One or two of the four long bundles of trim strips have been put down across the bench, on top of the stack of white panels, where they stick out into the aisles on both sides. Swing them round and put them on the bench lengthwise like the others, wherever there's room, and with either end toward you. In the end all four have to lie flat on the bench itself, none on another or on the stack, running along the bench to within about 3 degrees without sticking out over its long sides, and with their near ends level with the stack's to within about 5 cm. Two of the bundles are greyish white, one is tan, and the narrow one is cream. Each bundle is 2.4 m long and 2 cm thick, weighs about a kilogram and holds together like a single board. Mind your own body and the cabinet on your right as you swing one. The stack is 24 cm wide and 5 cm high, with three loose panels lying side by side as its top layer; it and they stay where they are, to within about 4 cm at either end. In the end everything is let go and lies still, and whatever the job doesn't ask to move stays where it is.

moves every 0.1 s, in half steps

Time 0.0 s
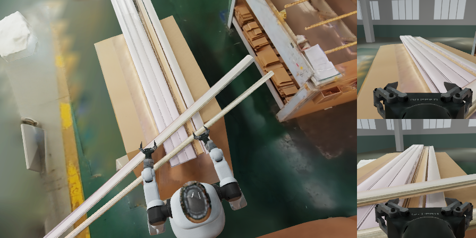C567 R513906398456530585589500546102e579895251 L412898370487524596599500513102e439894210

L503502503498502500500
L509504506498506502500
L520506513495514503500e438490504
L527512518491518502500e420486511
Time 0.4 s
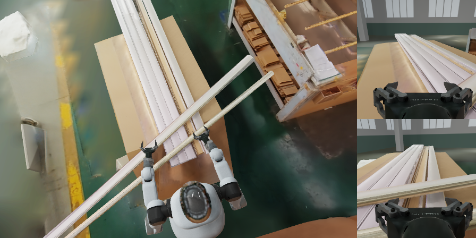C567 R513906398456530585589500546102e579895251 L415899372493527596600501507102e433894211

L535518526487526505500
L548522531484532507500
L548524533484534507500
L550524534484534507500
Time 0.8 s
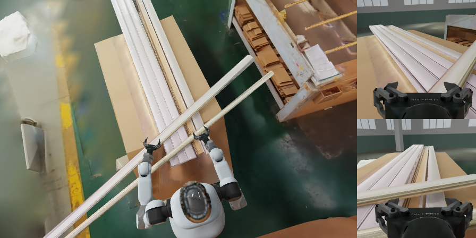C567 R513906398456530585589500546102e579895251 L425903378514537592598505483102e417891220

L546526533484532507500
L546526533484532507500e419468570
L546528533484534507500e419462576
L544528532484534507500
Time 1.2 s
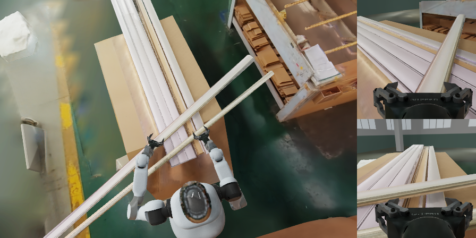C567 R513906398456530585589500546102e579895251 L435908384533547581591506459102e402885234

L546528533482532506500
L544528532482532506500
L542526534484532507500e460454597
L538530533484532509500e467450601
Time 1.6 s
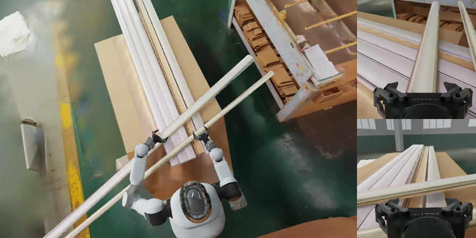C567 R513906398456530585589500546102e579895251 L446912390549558565578503438102e395878252

L531526527486528507500
L525522526488522506500
L515518516491514504500
L508510512496508501500
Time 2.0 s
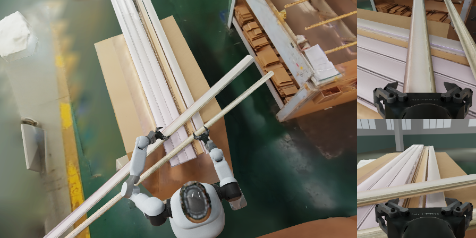C567 R513906398456530585589500546102e579895251 L451915394556563554569501428102e394872266

L501506504
L502504502
hold
Le494492501
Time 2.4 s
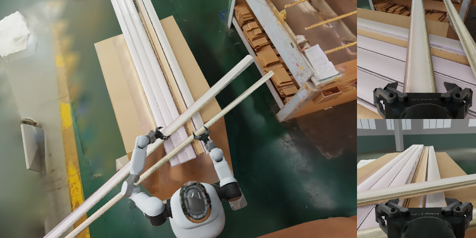C567 R513906398456530585589500546102e579895251 L451916395557564552568500427102e394872267

Le494492501
hold
hold
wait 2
L498506500
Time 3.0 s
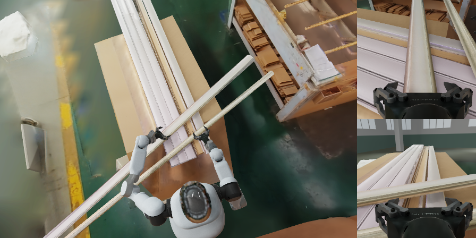C567 R513906398456530585589500546102e579895251 L451916395557564552568500427102e393871267

L497512497500498502500
L497514497
L499516494
L499518496
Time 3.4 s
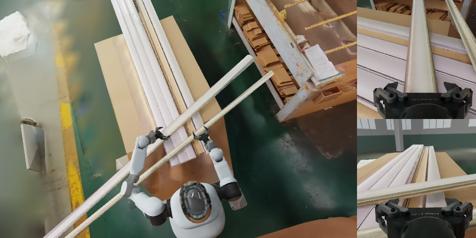C567 R513906398456530585589500546102e579895251 L451918395556564553569501427102e393871267

L499518496e492492500
L499518496e491490502
L498516500
L500514500
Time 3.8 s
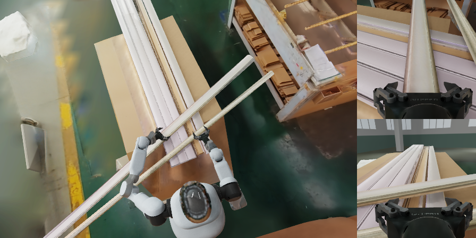C567 R513906398456530585589500546102e579895251 L450921395555564553569501427102e392870266

L502514500
L502516498
L501516496
L501518496
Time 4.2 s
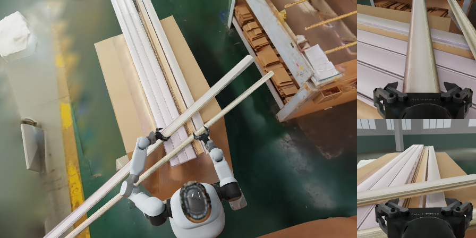C567 R513906398456530585589500546102e579895251 L450923395555564553569501427102e393871266

L500518498e495494503
L503518497e493492503
L498516498
L498514500
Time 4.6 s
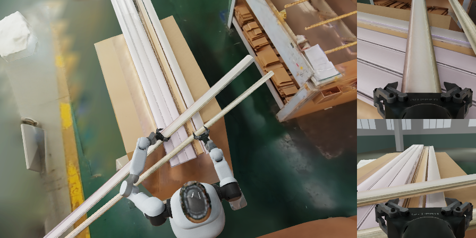C567 R513906398456530585589500546102e579895251 L450926394555564553568501427102e392870267

L500514500
L502514498
L502518498
L501518496
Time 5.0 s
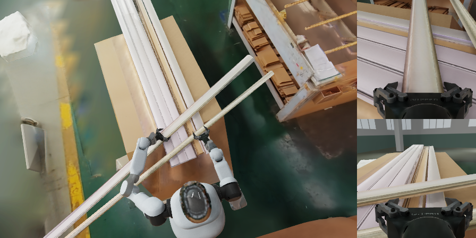C567 R513906398456530585589500546102e579895251 L450928395555564553569501427102e392870267

L503518497
L500500500
L500500500
hold
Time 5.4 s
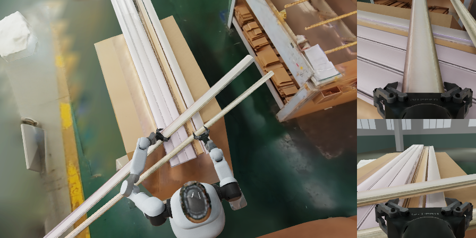C567 R513906398456530585589500546102e579895251 L450928395555564553569501427102e393870267

hold
L502500498
L502498498
L502496500502500500460
L500498500502500500460
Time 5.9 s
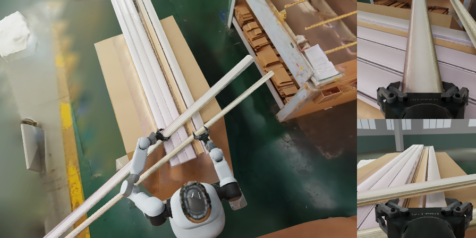C567 R513906398456530585589500546102e579895251 L450928395555564553569501427094e393870267

L498500500500500500460
L496504499500500500460
L496504499500500500460
L496504499500500500460
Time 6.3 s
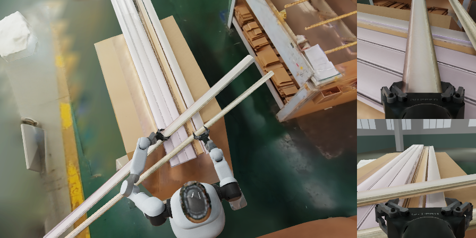C567 R513906398456530585589500546102e579895251 L451927395556564553568501427084e393870267

L496500499
L496494499
L496484499
L498472500
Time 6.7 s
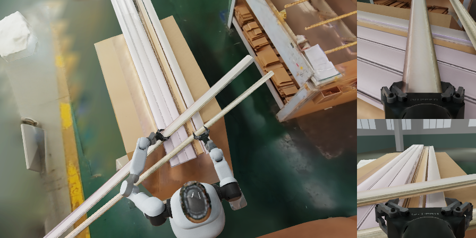C567 R513906398456530585589500546102e579895251 L450927394555565553569501427084e392870267

L502460502
L506448508
L511442513505502497490e484478507
L513442515507502495490e484478509
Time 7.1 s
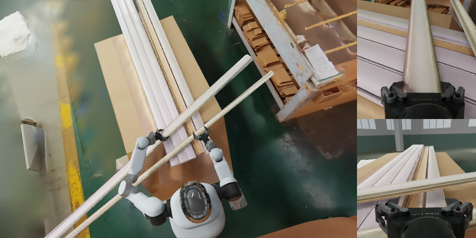C567 R513906398456530585589500546102e579895251 L449923394554566552569500428084e390868266

L511458513507502497490
L513472507
L513476507
L510474508
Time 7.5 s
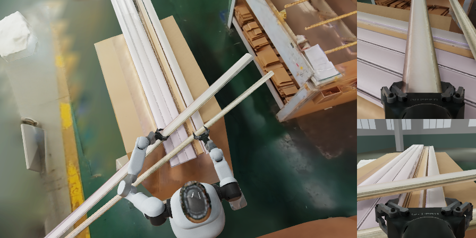C567 R513906398456530585589500546102e579895251 L449922394554565552569501428084e389867267

L510476508
L512476509
L510478510
L506484508
L501492504
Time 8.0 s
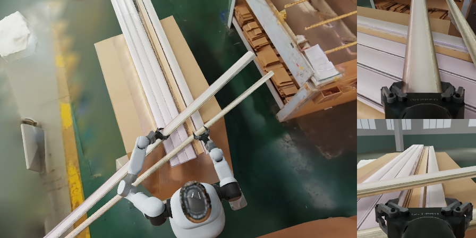C567 R513906398456530585589500546102e579895251 L450919395555564553569501427084e389866267

hold
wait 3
L496500501498500500490
L491498502498500498490
L487500503
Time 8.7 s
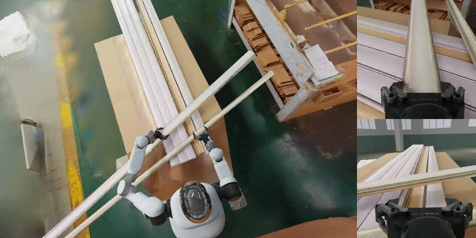C567 R513906398456530585589500546102e579895251 L449919395556564553568500427084e389866268

L479502503502500498490
L472502504502500498490e486486497
L466502505503500497490e484484496
L464504506
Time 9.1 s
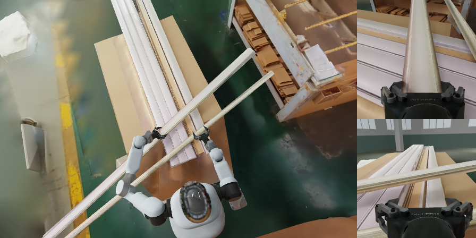C567 R513906398456530585589500546102e579895251 L444918396558561554568501427084e387864267

L460506503500498498490
L456506504503498497490
L449504507503496497490
L447504509503494497490
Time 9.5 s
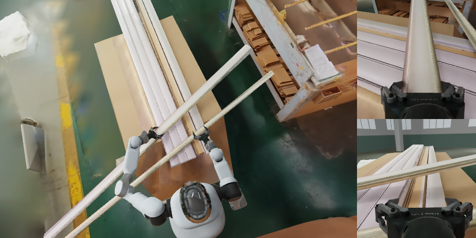C567 R513906398456530585589500546102e579895251 L436918398559558556569501427084e386863267

L441504509503492497490
L437504508503492497490
L437508508501492496490
L435510508500490498490
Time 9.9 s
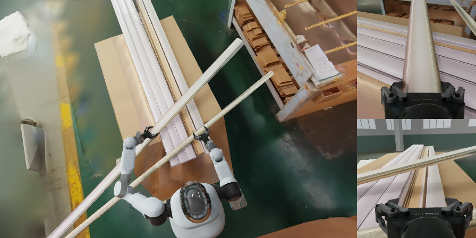C567 R513906398456530585589500546102e579895251 L425919400557556560572501431084e385862266

L430508511500488498490
L425506514500486498490
L423510513500486498490
L424512511500486500490
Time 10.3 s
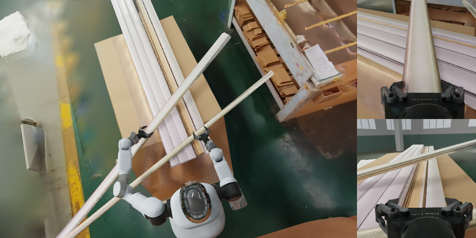C567 R513906398456530585589500546102e579895251 L411920402552555565578500437084e384861266

L424512511500484500490
L423512513500482500490
L421514513500482500490
L421516513500482500490
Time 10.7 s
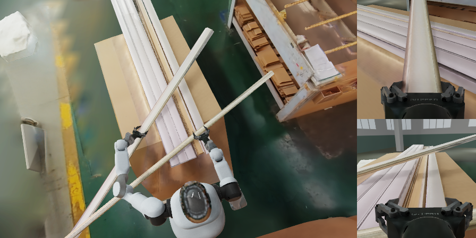C567 R513906398456530585589500546102e579895251 L399922405546555570584501445084e384861266

L425516514500480500490
L425516514500478500490
L426514512500478500490
L428516510498480500490
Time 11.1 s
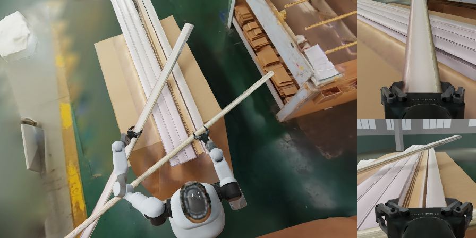C567 R513906398456530585589500546102e579895251 L383926408534555576591501459084e385862267

L432514511498480500490
L432510511500478500490e510510508
L434508510500478500490e511512505
L437510506500478498490
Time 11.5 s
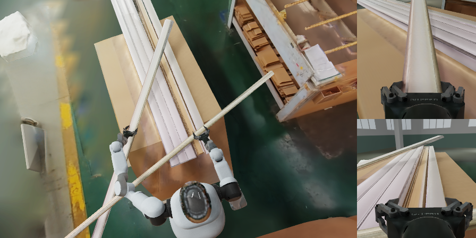C567 R513906398456530585589500546102e579895251 L370927411523554581596501473084e387863269

L444514504498478500490
L446512504498478500490
L450508505498478500490
L454504504500480500490
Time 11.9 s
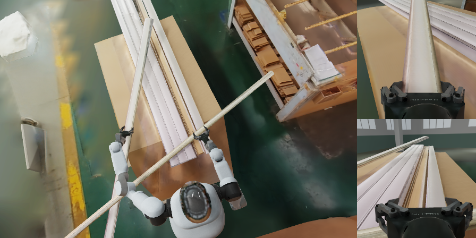C567 R513906398456530585589500546102e579895251 L359928412510555583599501488084e388864270

L460502503500480500490
L465504502500480500490
L471506502498480500490
L477504503498482500490
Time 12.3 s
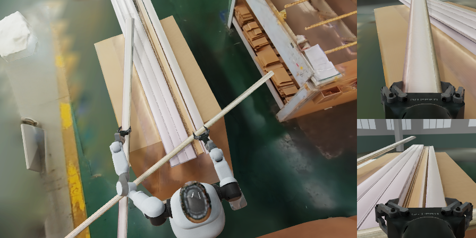C567 R513906398456530585589500546102e579895251 L352929413497555584600500503084e389865270

L483504502498484500490
L487506501498484500490
L492510500498484502490
L494512499498484502490
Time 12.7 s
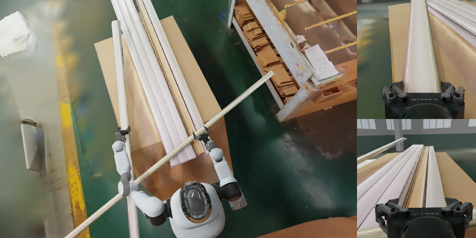C567 R513906398456530585589500546102e579895251 L349930414488556582599500514084e391867270

L500512498496486499490
L502512498496488499490
L500514500496488501490
L500516498496490501490
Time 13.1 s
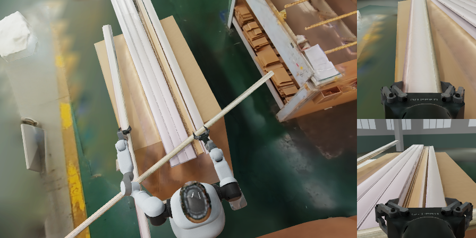C567 R513906398456530585589500546102e579895251 L349932414480558579597500524084e394870271

L500516498496490499490
L500516498494492499490
L500518498494492499490
L497516497494492501490
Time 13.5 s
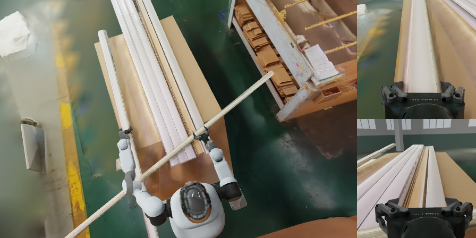C567 R513906398456530585589500546102e579895251 L349935414476561576595500530084e397871273

L496516499496494501490
L498516500496496499490e498492510
L498514500496498499490e494488509
L497514497494500501490
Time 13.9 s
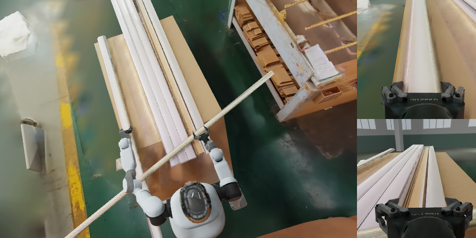C567 R513906398456530585589500546102e579895251 L349939414475564573594499534084e397870275

L495512497
L497510497496500501490
L498508500
L498508500
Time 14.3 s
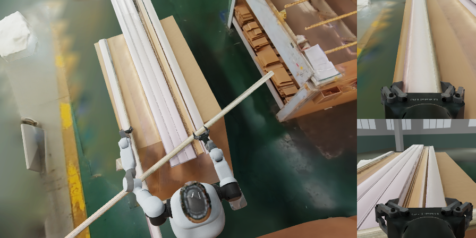C567 R513906398456530585589500546102e579895251 L349941414475565572594499534084e398869277

L498506500
L498506498
L499506496
L499506496
L499506496e494492501
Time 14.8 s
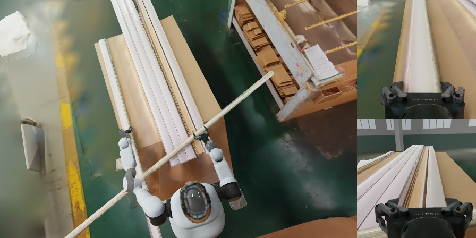C567 R513906398456530585589500546102e579895251 L349941414475565572594499534084e398869277

L499506496
L499504496
L499504496
L501504496
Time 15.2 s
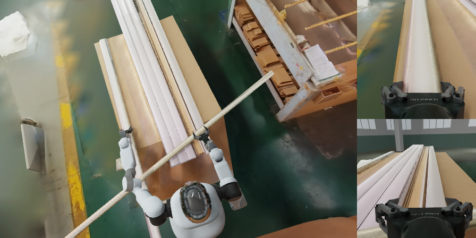C567 R513906398456530585589500546102e579895251 L349941414474565572594500534084e397868277

L500504498
L500504498498500500519
L498504498498500500519
L500504498498500500517
